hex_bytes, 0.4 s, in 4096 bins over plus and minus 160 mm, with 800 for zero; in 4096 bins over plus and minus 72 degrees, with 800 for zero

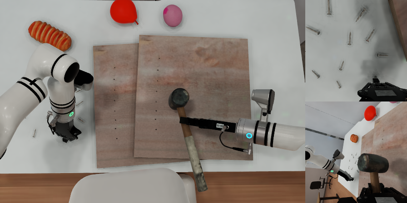R 115 760 119, -87 46 20, 49 86 13, 24. L -232 862 78, -17 90 -39, 92 0 -39, 1. Camera 881, 3 98 22, 100 -3 0

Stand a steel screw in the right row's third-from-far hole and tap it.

800800800800800800FFF83F8BD61074B9488EDFFF
